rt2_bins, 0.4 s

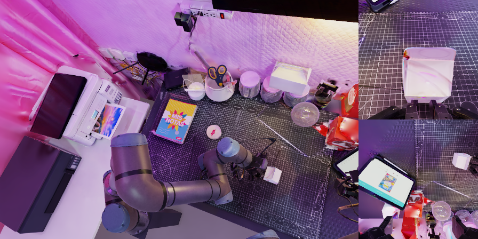R 374 -425 419, 47 -1 -88, 3 100 0, 88. L 402 -181 24, -3 -53 -85, -100 7 0, 20. Camera 192 -152 1210, 27 35 -90, 33 -91 -25

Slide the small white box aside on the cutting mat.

0 128 128 128 128 128 128 0 127 118 128 128 128 128 198
